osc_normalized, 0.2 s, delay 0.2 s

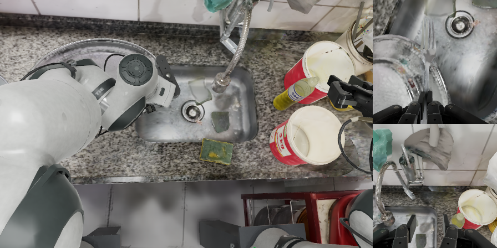R 396 -289 594, 72 1 -69, 1 -100 0, 45. L 498 108 198, 19 -7 -98, -90 -41 -14, 8. Camera 181 123 1084, 24 -16 -96, -4 -99 16

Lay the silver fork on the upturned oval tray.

[0.000, 0.000, 0.000, 0.000, 0.000, 0.000, 0.00, 0.066, 0.152, 0.017, -0.048, 0.054, -0.115, 1.00]
